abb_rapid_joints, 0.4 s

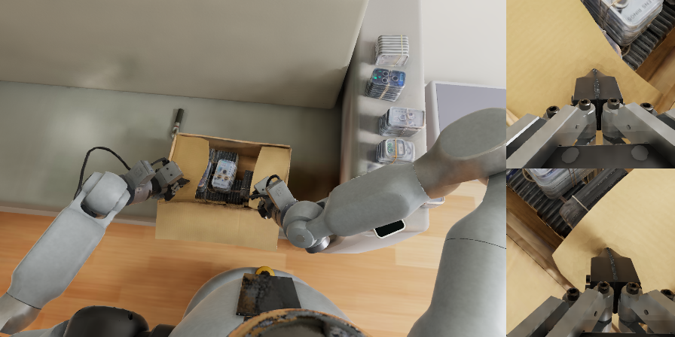R joints -153 -73 71 116 115 7 44, 349 30 138, 38 32 -87, 65 -76 0, 0. L joints -100 35 156 -110 -17 33 37, 373 257 136, 37 -44 -82, -77 -64 0, 0. Camera 116 33 1101, 31 3 -95, 10 -100 0
T_ROB_R: MoveAbsJ [-153.1,-72.5,70.7,115.7,114.6,6.6,44.4], vmax, fine, tool0;
T_ROB_R: g_MoveTo 0.0;
T_ROB_L: MoveAbsJ [-100.4,34.7,156.1,-110.1,-17.5,33.3,36.9], vmax, fine, tool0;
T_ROB_L: g_MoveTo 0.0;

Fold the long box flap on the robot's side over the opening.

T_ROB_R: MoveAbsJ [-151.1,-70.9,70.0,117.5,113.4,5.4,42.9], vmax, fine, tool0;
T_ROB_L: MoveAbsJ [-99.7,33.8,154.6,-110.8,-18.3,33.8,37.5], vmax, fine, tool0;
